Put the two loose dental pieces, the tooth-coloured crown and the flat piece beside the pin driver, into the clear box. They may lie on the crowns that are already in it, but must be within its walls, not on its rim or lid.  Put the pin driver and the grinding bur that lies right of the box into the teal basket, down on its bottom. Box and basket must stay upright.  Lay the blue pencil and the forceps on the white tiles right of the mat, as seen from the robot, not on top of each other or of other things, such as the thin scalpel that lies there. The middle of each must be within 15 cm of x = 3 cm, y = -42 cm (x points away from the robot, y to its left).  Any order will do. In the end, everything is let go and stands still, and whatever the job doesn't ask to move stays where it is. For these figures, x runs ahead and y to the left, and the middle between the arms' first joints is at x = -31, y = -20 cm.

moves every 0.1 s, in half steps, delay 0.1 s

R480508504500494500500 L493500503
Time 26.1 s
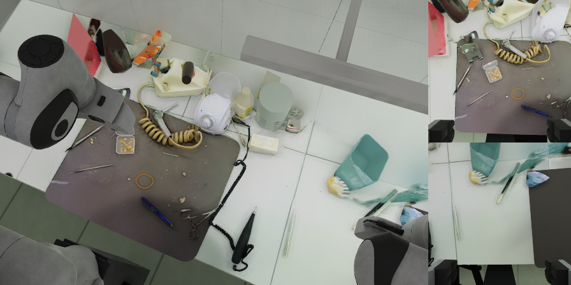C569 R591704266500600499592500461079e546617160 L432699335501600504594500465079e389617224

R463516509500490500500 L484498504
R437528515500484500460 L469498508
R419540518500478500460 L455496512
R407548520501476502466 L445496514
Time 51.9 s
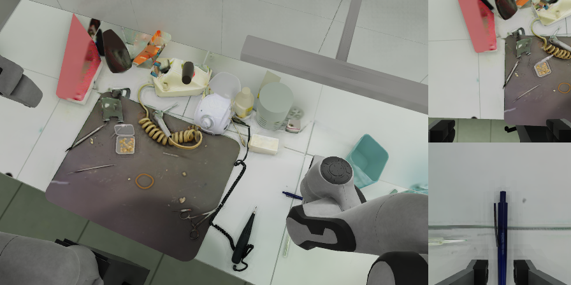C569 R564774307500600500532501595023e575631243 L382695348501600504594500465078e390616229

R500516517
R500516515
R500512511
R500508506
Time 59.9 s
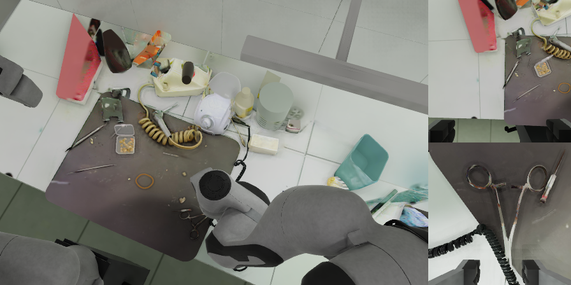C569 R500772297502600499450502586038e553633248 L382695348501600504594500465078e390616229

R490526513
R489524515502502506500
R489524515502502506500
R489524515502504506500
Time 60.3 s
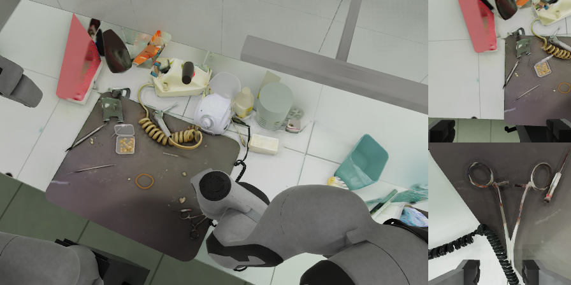C569 R500773297502600499449502586038e553634249 L382695348501600504594500465078e390616229

R488524513502504506500
R488524513
R488522513
R489522515
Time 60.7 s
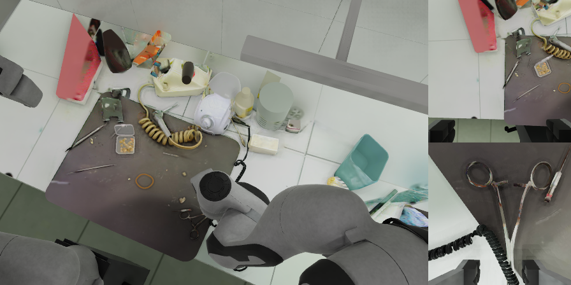C569 R500774297502600499450502587038e553634249 L382695348501600504594500465078e390616229

R489522515
R492520512
R494516507
R495508504
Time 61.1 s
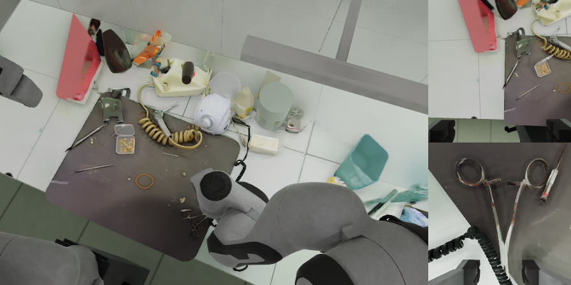C569 R499776298500600500451500587038e552636251 L382695348501600504594500465078e390616229

hold
R499500503500500500495
R499500503500500500495
R498500501500500500495
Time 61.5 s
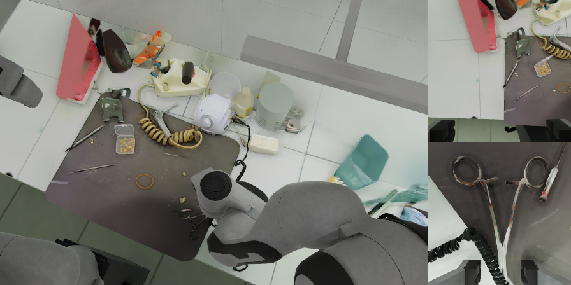C569 R499776299500600500451500587032e552637251 L382695348501600504594500465078e390616229

R499500498500500500495
R499500498500500500495
R499500498500498500495
R503500497499498498495
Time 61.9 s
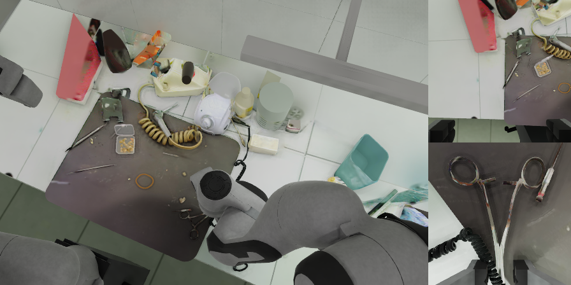C569 R499776299499600500451499587022e552637251 L382695348501600504594500465078e390616229

R503500497499498498495
R503500497497500499495
R503500497497500499508
R503500497
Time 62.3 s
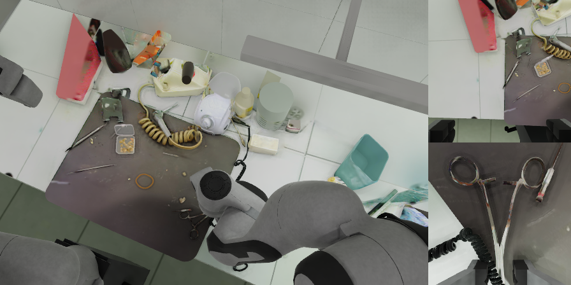C569 R499776299499600501451499587021e552637251 L382695348501600504594500465078e390616229

R503500497
R503500497
R503500497
R503480497
R503462497
R509434494497504499500
R516406496500510500500
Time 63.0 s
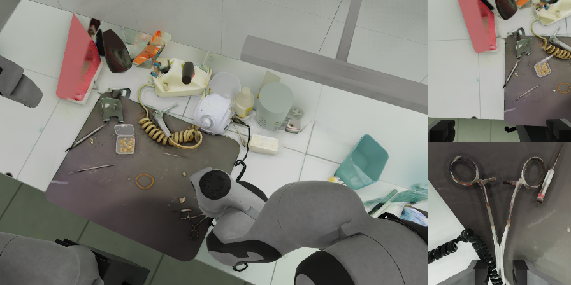C569 R498776299499600500452500587021e553636251 L382695348501600504594500465078e390616229

R540396492502514499500
R564396483501516497500
R588416471500518496500
R602438463500518496500
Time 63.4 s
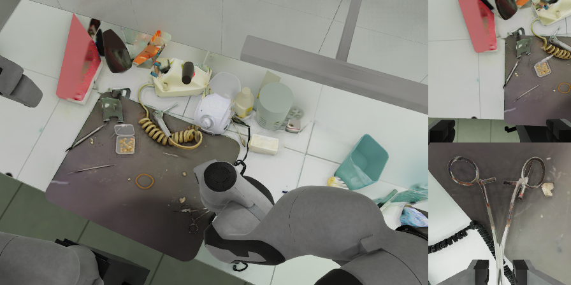C569 R501765300498600499459500591021e556630245 L382695348501600504594500465078e390616229

R608458458500520496500
R610472458501520497500
R606478459502520499500
R603480463504520500500
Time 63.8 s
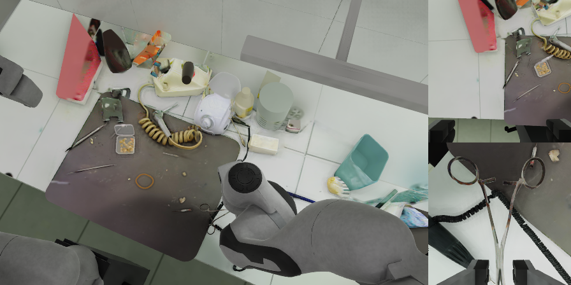C569 R516761297500600498470502595021e560624237 L382695348501600504594500465078e390616229

R602482463504520500500
R602482463504520500500
R604482464504520500500
R605482466504520499500
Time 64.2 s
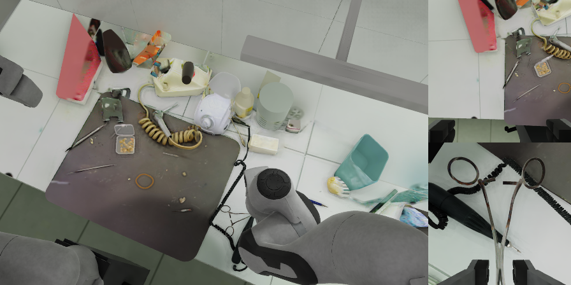C569 R531761293499600498482502598021e564620231 L382695348501600504594500465078e390616229

R605484466506520498500
R605484466506520498500
R605484466506520498500
R605486466506520498500
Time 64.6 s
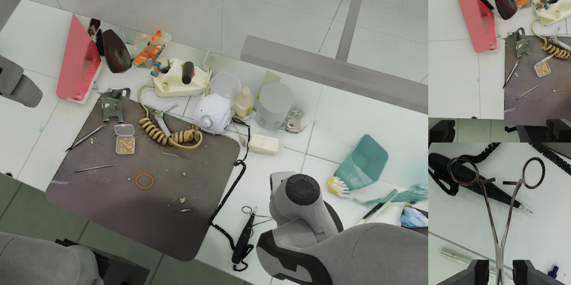C569 R544760291499600498492502600021e566619227 L382695348501600504594500465078e390616229

R605486466506522498500
R605486466506522498500
R603486467506522498500
R603486467506520498500
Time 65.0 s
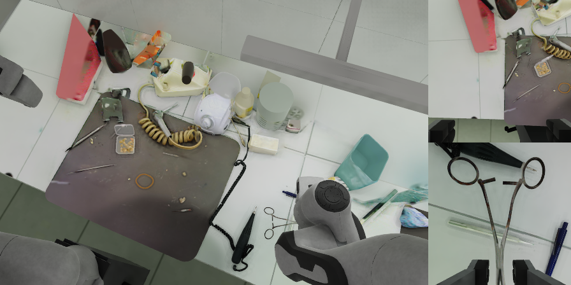C569 R558760288499600498503502600021e568617223 L382695348501600504594500465078e390616229

R603490467506520498500
R601494466504520499500
R595512468504520499500
R585526470504520499500
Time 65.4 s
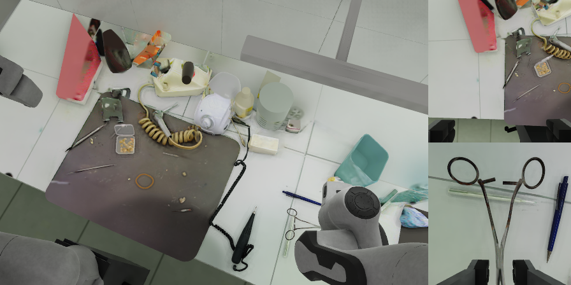C569 R573760285500600498515502599021e571617221 L382695348501600504594500465078e390616229

R557524477504514500500
R534540484504512500500
R517546489504512500500
R510550494504512500500
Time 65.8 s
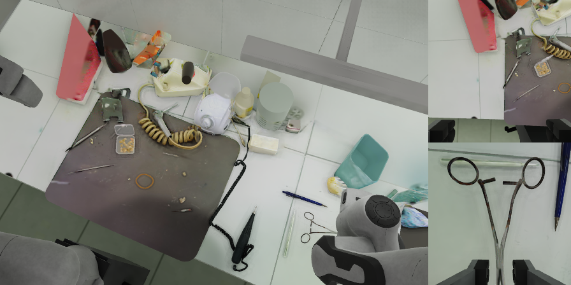C569 R583764281500600498522502598021e576618223 L382695348501600504594500465078e390616229

R506544500503510501500
R502538506503506501500
R502530510
R500526511
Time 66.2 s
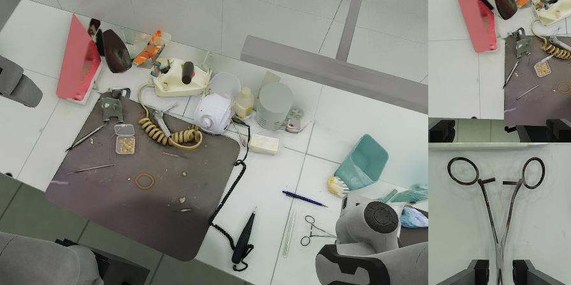C569 R584771280500600498525502597021e579622229 L382695348501600504594500465078e390616229

R499522509
R499520507
R500518506
R500518506506502500500
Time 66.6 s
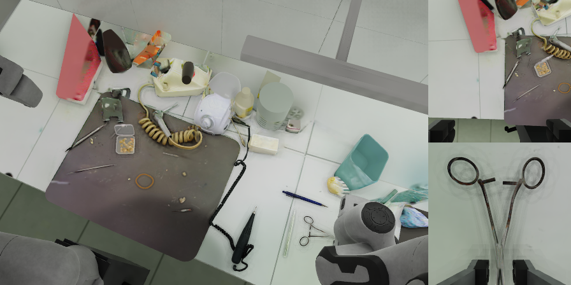C569 R584774280500600498525502597021e580624233 L382695348501600504594500465078e390616229

R501510508506502500520
R499506509504502500520
R499500509504502500513
R499496509
